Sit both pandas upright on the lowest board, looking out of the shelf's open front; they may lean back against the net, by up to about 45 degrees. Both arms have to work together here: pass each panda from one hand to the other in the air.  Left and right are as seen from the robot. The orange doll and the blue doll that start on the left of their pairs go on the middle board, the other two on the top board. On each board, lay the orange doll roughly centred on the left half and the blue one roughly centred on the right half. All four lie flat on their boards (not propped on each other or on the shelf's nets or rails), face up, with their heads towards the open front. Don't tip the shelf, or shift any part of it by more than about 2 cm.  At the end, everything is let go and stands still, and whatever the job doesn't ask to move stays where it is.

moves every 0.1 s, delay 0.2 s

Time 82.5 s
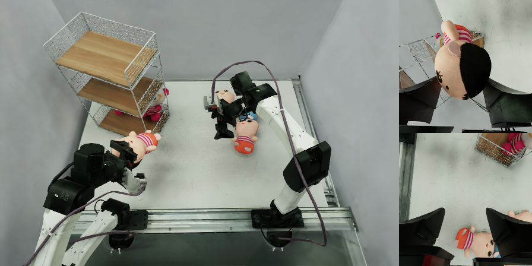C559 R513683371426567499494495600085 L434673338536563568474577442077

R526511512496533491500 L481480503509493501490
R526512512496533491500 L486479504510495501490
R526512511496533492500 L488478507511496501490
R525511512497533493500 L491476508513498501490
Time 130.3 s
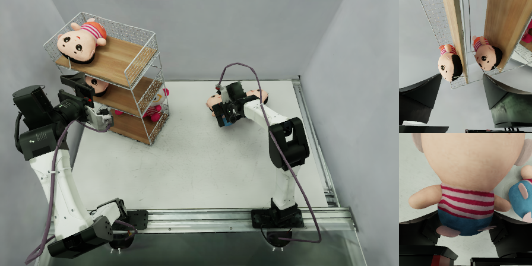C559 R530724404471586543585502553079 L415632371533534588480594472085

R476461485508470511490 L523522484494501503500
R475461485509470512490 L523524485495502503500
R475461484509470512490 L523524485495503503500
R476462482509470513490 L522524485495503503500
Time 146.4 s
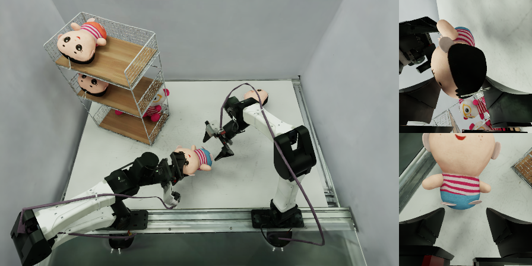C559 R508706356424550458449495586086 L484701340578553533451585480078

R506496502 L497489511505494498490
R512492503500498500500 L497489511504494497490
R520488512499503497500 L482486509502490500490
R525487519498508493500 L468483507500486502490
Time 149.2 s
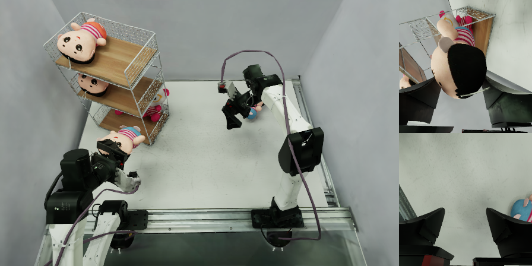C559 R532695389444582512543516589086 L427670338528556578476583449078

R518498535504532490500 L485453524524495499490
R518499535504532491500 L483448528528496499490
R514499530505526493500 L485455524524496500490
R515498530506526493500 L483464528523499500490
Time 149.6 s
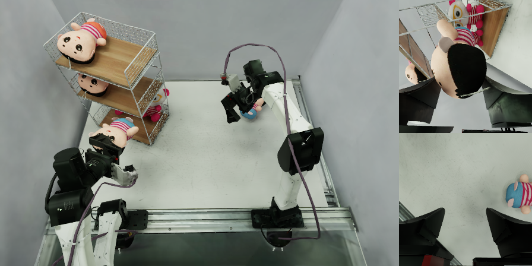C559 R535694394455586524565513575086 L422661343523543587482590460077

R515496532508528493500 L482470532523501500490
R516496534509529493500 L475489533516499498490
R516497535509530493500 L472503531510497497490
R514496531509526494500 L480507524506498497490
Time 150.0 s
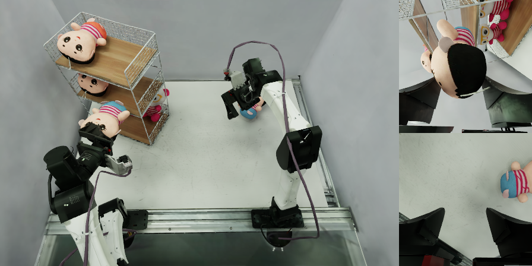C559 R538695398465588531579510560086 L416656350521527594485596476077

R515497531509527494500 L487501514505498498490
R516497531510529494500 L491493507505497500490
R518497532510531494500 L493489503505497501490
R518497534511533494500 L493492502503496501490
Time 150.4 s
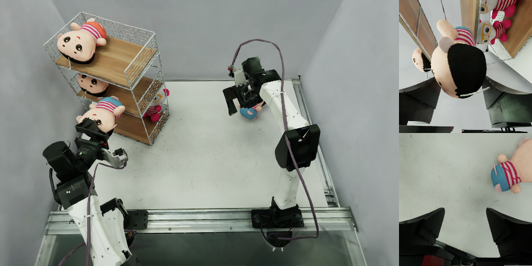C559 R541696402474590536589507545086 L413660356523525594488597477077

R519496534511534494500 L493494502503496501490
R519496534511534494500 L492495501502496500490
R520496532512535494500 L492495501502496500490
R521497530512535494500 L493496501502496500490
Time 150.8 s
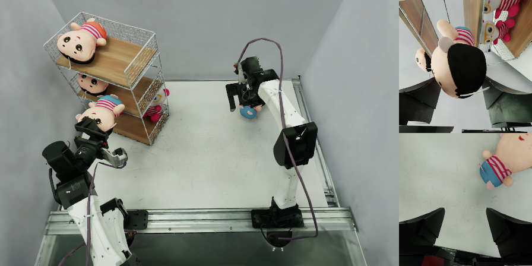C559 R545698407489590542598503519086 L413659356523523595487597479077

R521498528512535494500 L492496501502496500490
R522498529513535494500 L492496501502496500490
R522499528514535494500 L492496501502496500490
R522500525514535494500 L492496501502496500490
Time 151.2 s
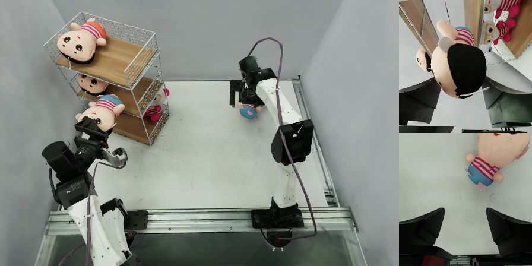C559 R549701411504589545600499492086 L413659356523523595487597480077

R522500525515535494500 L492496501502496500490
R522499526516535494500 L493497501501496500490
R522501527516535493500 L494498501501497500490
R522503527517535493500 L495498501501497500490
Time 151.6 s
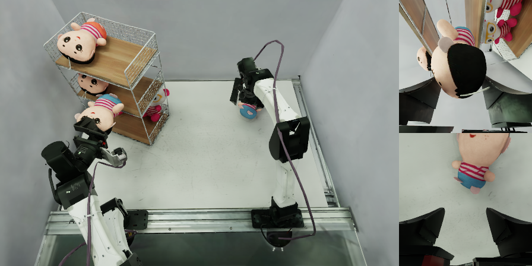C559 R553704414518588544594497466086 L412658356522522595487597480077

R520505524515528493500 L495498501501497500490
R517506518513521493500 L495498501501497500490
R515504517512514493500 L495499501500497500490
R513503516511511493500 L495499501500497500490
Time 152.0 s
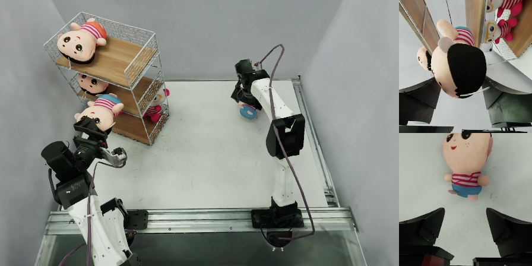C559 R556709418530585542584498446086 L412658356522522595487597480077

R513506513509509493500 L495499501500497500490
R512508511508509493500 L495499501500497500490
R513510511507508493500 L495499501500497501490
R513510511507508493500 L495499501500497501490
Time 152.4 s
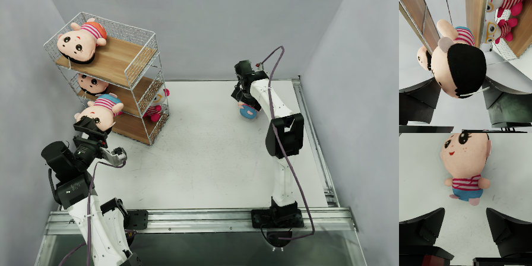C559 R556710419531584544582500443086 L412658356522522595487597481077

R512508510507508492500 L495499501500497501490
R513505510507507492500 L495499501500497501490
R513502509507507492500 L494499501500497501490
R512500509507507493500 L494499501500497501490
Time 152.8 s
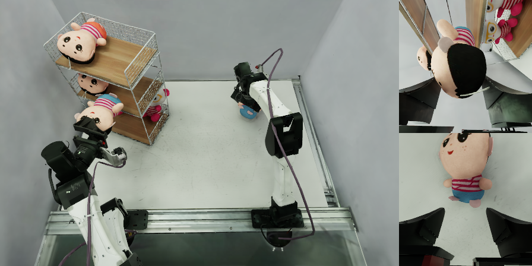C559 R556713420532584544581500441086 L412658356522522595488597480077

R512500508507507493500 L495499501500497501490
R512500508506507492500 L496499501
R512500508506506492500 L496499501
R512500508506506492500 L496499500
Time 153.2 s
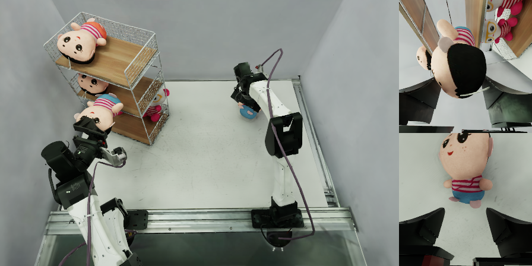C559 R556713420532584544581500441086 L412658356521522595487597480077

R512499508506506492500 L496498500
R512498508507506493500 L496498500
R512498508507506493500 L497498500
R512498508507506493500 L497498501
R512498507507506493500 L498498501
R512498507506506492500 L497498500
R511497507506506493500 L497498500
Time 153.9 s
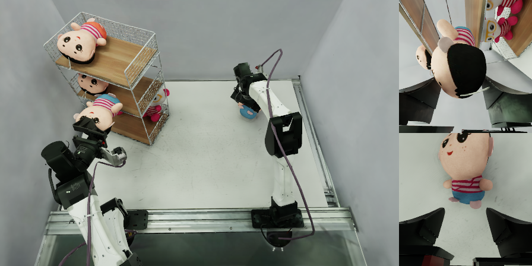C559 R556714420533584544580500441086 L411658356521522595487597480077

R510494508506505493500 L496498500
R510494507506505494500 L497498500
R509494507506505494500 L497498501
R509494507506504494500 L498498501
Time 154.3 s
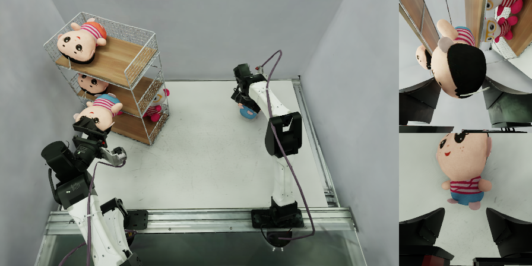C559 R557714420534583544580499440086 L411658356521522595487597480077

R509494507506504494500 L498498501
R509494507506504494500 L497498500
R509494507506504494500 L496498500
R509494507506504494500 L497498500
R509495506505504494500 L498498501
R508495504504504495500 L498498501
R508496503504504495500 L497498500
R507496503504504495500 L496498500
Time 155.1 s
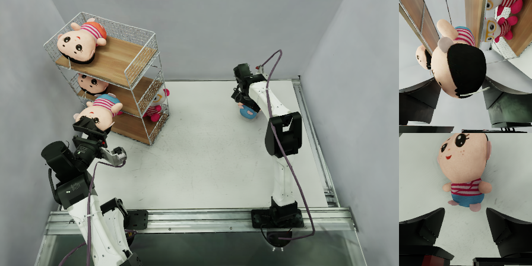C559 R557714421535582545579500439086 L411658356521522595487597480077

R508496503504504495500 L496498500
R509503509506503495500 L502496515501502501490
R512511515508502495500 L507494529502505502490
R512515518509501495500 L508493537502506503490
R513516515508501495500 L508491541502505504490
R513514513507501494500 L507486540504503504490
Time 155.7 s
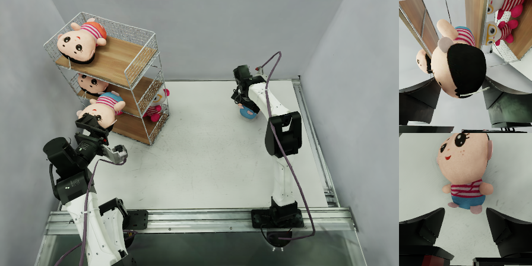C559 R557717422535582546579500439086 L414659361526523594486597480077

R512514510505501494500 L507480537506503505490
R511513508504501494500 L510475538508503505490
R511514508504502494500 L510476539507503504490
R511515507503502494500 L510476536507502504490
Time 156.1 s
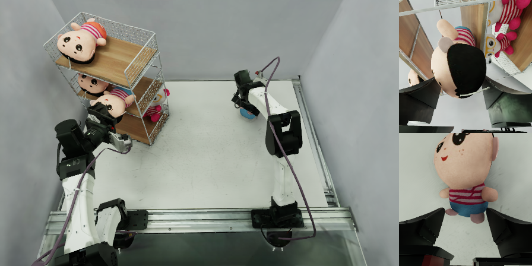C559 R558723424535580549579502439086 L419662375535528589483596477077

R511519506503502494500 L510479535507502503490
R510523506502502495500 L510481532506501502490
R511527501500502494500 L507485526506500501490
R512528499499502494500 L505488521505498501490
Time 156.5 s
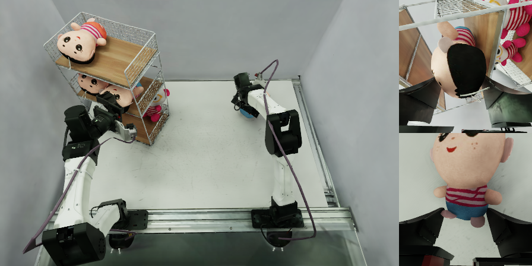C559 R559727424535580549579502439086 L423662385539528587480595478077

R512520499500502494500 L501490514505497501490
R511510501501502494500 L500492511505497501490
R510502504502502495500 L499495510504498500490
R510498505503502495500 L499498509504498500490
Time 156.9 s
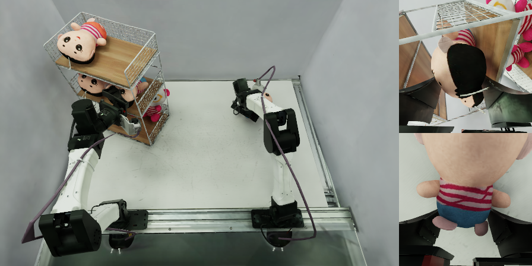C559 R560736422536581546579499439086 L426663391541527587479596480077

R510498504503502495500 L499505507502498500490
R510498504503501495500 L500511504
R509498504502501495500 L499509503
R510498503502501495500 L498508502
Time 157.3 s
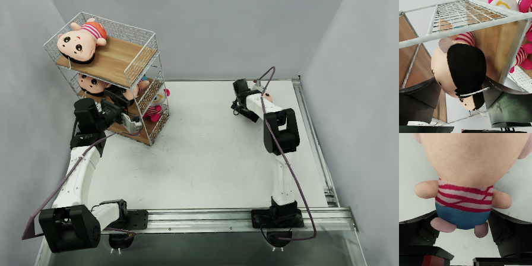C559 R560735423536581547579500439086 L426663393541526588479596482077

R509498503502502495500 L497506501498498500514
R509498503502502495500 L497506501497497500511
R509498503502502495500 L497506501497497500510
R509498503502502495500 L497507500497498500500
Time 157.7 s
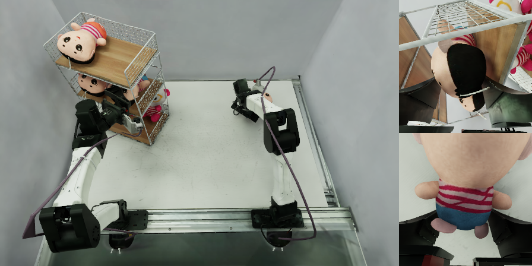C559 R560735423536581547579500439086 L426663394541523588479596484085

R509498503502502495500 L498507500497498500500
R509498502502502495500 L498507500497498500500
R507499502502501496500 L498507500497498500500
R505500501501501497500 L497507500497498500500
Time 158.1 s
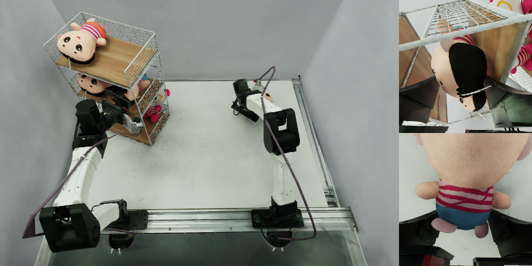C559 R560735423538580547579499439086 L426664394541524588479596484086

R504501500 L496506496497498500500
R503501499 L494506492497498500500
R503501499 L492506486497498500500
R503501499 L490506479497499500500
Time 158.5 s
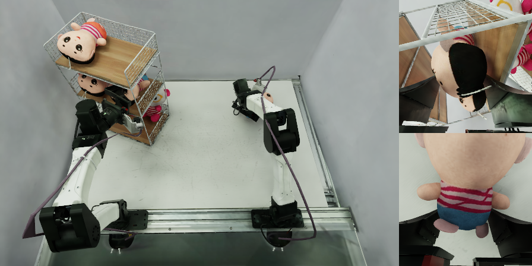C559 R561735424539578548578498438086 L426664394541524588479596484086

R502502499 L486504471
R502502499 L486502469
R502502499 L490502471
R502502499 L494505475497501500500
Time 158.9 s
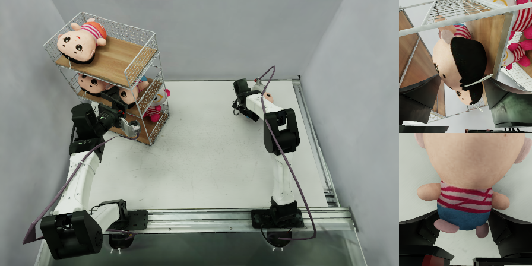C559 R561735424540578548578498438086 L423664389539524589480596483086

R502502499 L496508479496502500500
R501502499 L496510482496501500500
R501502499 L497510484496501500500
R501502499 L498509485497501500500
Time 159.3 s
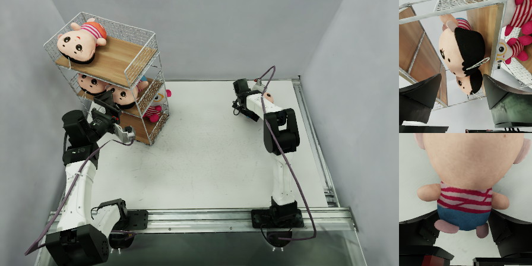C559 R562735424540578548578498438086 L420662382539523589480597484086

R500502499 L498508486497501500500
L497507487497501500500
L497507487497501501500
L498507489497501501500
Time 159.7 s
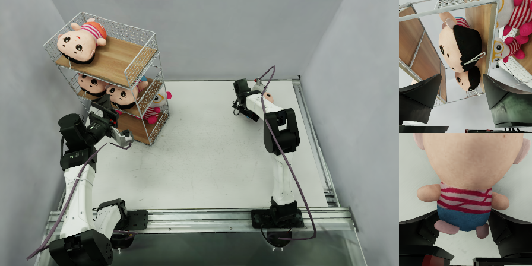C559 R562735424540578548578498438086 L419662379539523589480597484086

L499507492
L501507494
L501507495
L500506496
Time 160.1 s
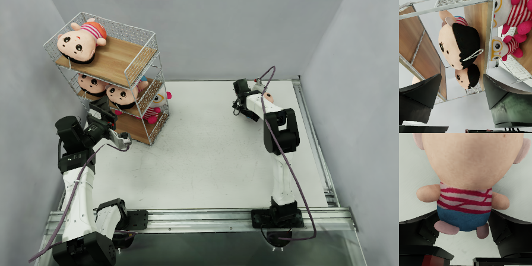C559 R562735424541578548578498438086 L418662377539524589479596483086

L500506496
L500506496
L500506496
L500506496
L500505496
L500504497
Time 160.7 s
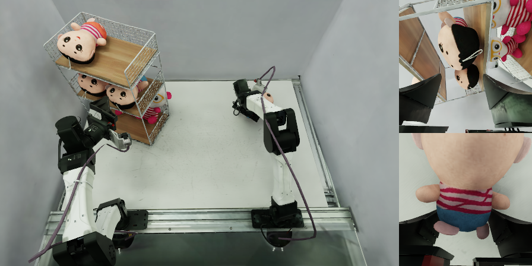C559 R562735424541578548578497438086 L419663377540525588479596482086

L500503498
L500503499
L500502499
L499502500
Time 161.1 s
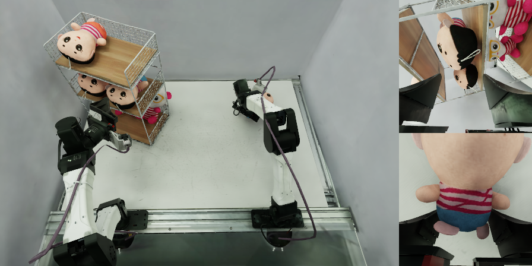C559 R562735424541578548578497438086 L419663376540525588479596482086

hold
hold
hold
hold
L497510496497498492500
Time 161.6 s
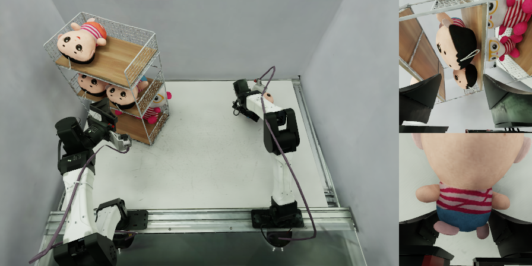C559 R562735424541578548578497438086 L418663376540526588479596482086

L494518491495496485500
L493524489493495478500
L494520490493495475500
L496516495494495473460
L496516497494495473460
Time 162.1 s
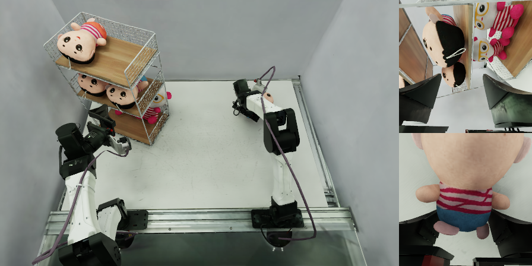C559 R562735424541578548578497438086 L416672372539526588495596473086

L496518499494495474460
L496518500495495475460
L496517501495496475460
L496518503495496475473
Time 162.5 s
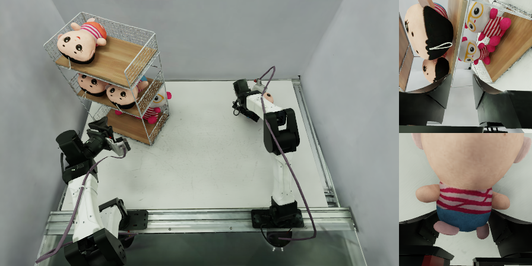C559 R562735424541578548578497438086 L414680371539524589520592466027

L496518504494496475500
L496519504494496476500
L497519503495496476500
L497520503495496476500
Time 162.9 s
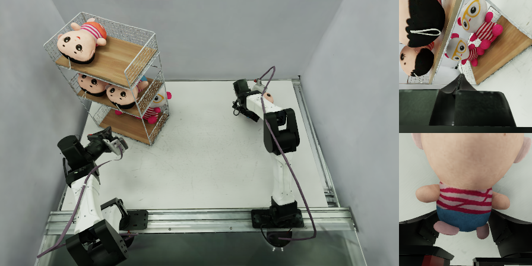C559 R562735424541578548578497438086 L412688371540522589540584462000

L497520502495496476500
L497518502495496476500
L497516501496496476500
L497516501497497477500
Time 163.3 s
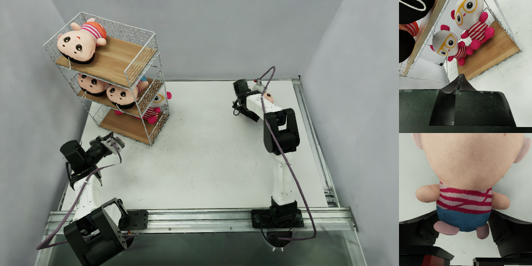C559 R562735424541578548578497438086 L411697370540520590559569458000

L497517500497497477500
L496516500497497477500
L497514501497496478500
L497512503497496479500
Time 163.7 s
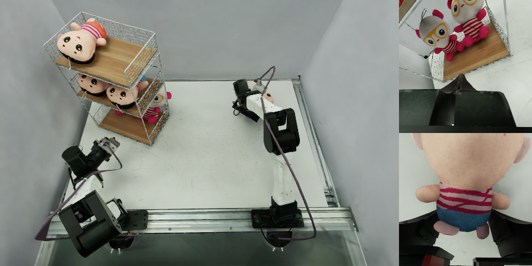C559 R562735424541578548578497438086 L410707369540517590577547457000

L498512506497495479500
L497512509497493479500
L499516518496491478500
L500518527495489479500
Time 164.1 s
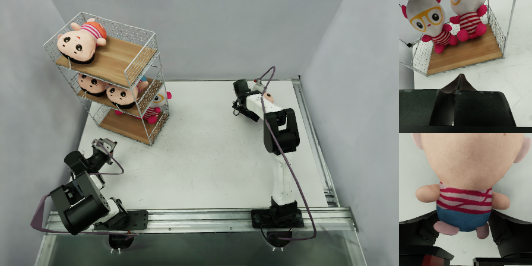C559 R562735424541578548578497438086 L410716369539515591588524458000

L499509525498490486500
L503504530499492491500
L504499536502494496500
L509506543500495496500
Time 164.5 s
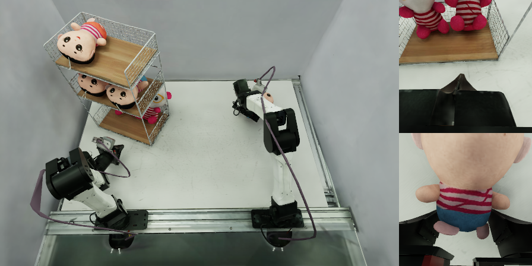C559 R562735424541578548578497438086 L413725372537518591592503461000

L507506534499496497500
L506503535501495499500
L506498536503495500500
L508500539503496501500
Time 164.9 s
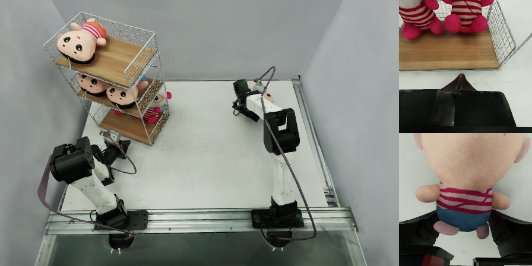C559 R562735424541578548578497438086 L418729380539520590592497461000

L511501535502497500500
L503497526503496500500
L502495522504497500500
L502495520504497500500
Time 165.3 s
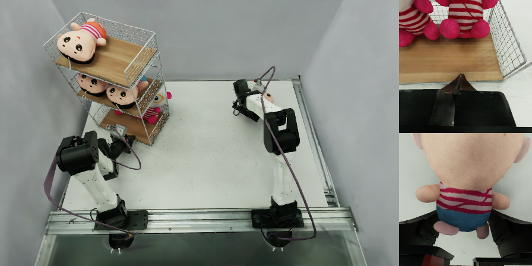C559 R562735424541578548578497438086 L423732389540521589592496460000

L505493521505499501500
L506492520505499501500
L506492519505499501500
L504493518505499501500
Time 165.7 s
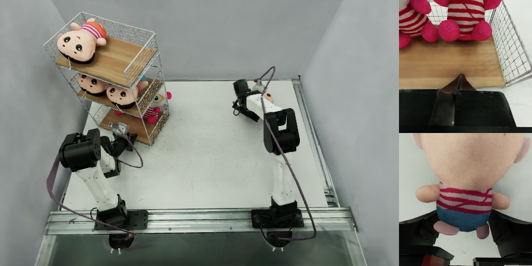C559 R562735424541578548578497438086 L424733391539521589592496461000

L504494518504499500500
L504493518504499500500
L503492516504499500500
L501493513504498500500
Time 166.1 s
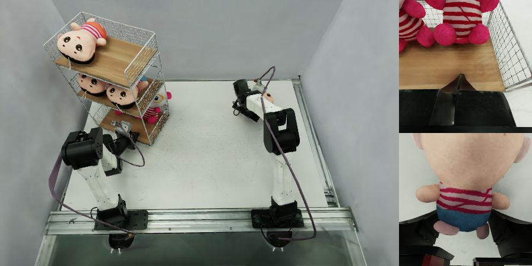C559 R562735424541578548578497438086 L426733393541521589591497459000

L499494511503498500500
L499495510503497500500
L499494511503498500500
L499494511503498500500
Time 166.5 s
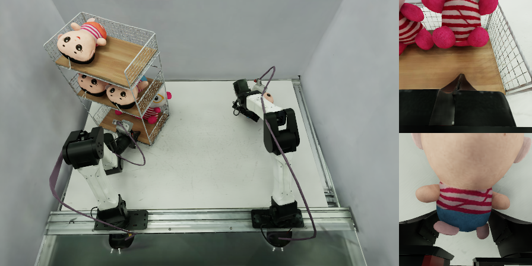C559 R562735424541578548578497438086 L426733394541520589591497458000

L499493510504498500500
L499493510504498500500
L499494510503498500500
L499493510503498500500
L499493510504498500500
L499493510504498500500
L499493510504498500500
L499493510504498500500
L499493510504498500500
L499493510503498500500
L499494507503498500500
